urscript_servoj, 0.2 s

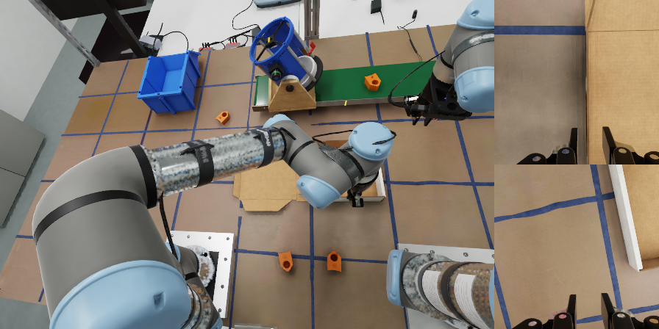R joints 82 -95 117 -112 -91 184, 438 -305 178, 0 0 -100, 18 98 0, 26. L joints -140 -106 -111 -53 91 -141, 251 -117 98, 0 1 -100, 100 3 0, 26. Camera -2 2 859, 40 24 -89, 9 -97 -22
servoj([1.4380, -1.6549, 2.0463, -1.9536, -1.5902, 3.2066]) # right
rq_move(180) # right
servoj([-2.4365, -1.8534, -1.9334, -0.9249, 1.5862, -2.4605]) # left
rq_move(180) # left

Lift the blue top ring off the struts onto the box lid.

servoj([1.4396, -1.6548, 2.0469, -1.9544, -1.5901, 3.2055]) # right
servoj([-2.4224, -1.8543, -1.9062, -0.9508, 1.5799, -2.4465]) # left
rq_move(181) # left
